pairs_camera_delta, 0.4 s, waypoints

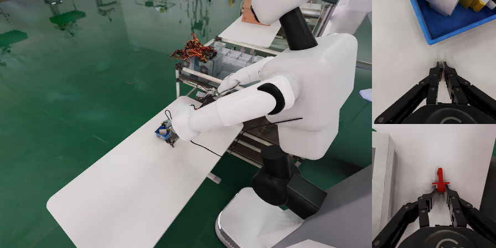R 111 -115 1484, -42 36 83, 35 -78 52, 15. L -96 130 1250, -20 46 87, 82 -41 41, 7. Camera 997, 0 -70 -71

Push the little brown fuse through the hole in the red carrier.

R: position x=+1 y=-20 z=-29 rotation rx=-0.2 ry=-0.9 rz=-1.0 grip=-15 | L: position x=+3 y=-24 z=-21 rotation rx=+0.9 ry=+0.2 rz=-1.2 grip=-7
